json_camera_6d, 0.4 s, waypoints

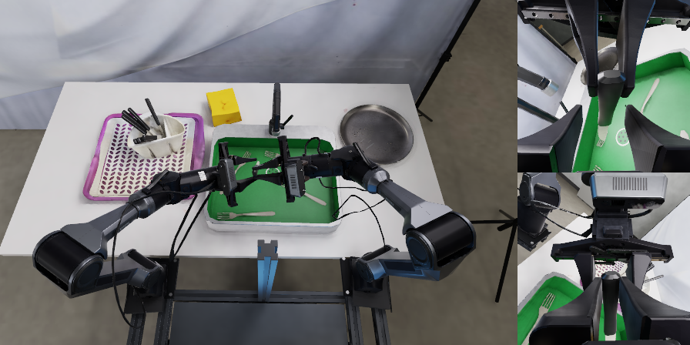R 1 -1 796, -96 10 27, -15 -97 -18, 16. L -17 -8 837, 86 -20 48, 14 98 16, 42. Camera 974, 0 -47 -88
{"right": {"position": [0.001, -0.001, 0.796], "rotation": [-0.246, 0.216, -0.945, -0.150, -0.972, -0.183], "gripper": 0.016}, "left": {"position": [-0.017, -0.008, 0.837], "rotation": [0.499, 0.075, -0.864, 0.137, 0.977, 0.164], "gripper": 0.042}}

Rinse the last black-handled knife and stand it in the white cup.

{"right": {"position": [0.000, -0.001, 0.795], "rotation": [-0.245, 0.212, -0.946, -0.145, -0.973, -0.180], "gripper": 0.000}, "left": {"position": [-0.007, -0.010, 0.841], "rotation": [0.495, 0.072, -0.866, 0.146, 0.976, 0.164], "gripper": 0.042}}
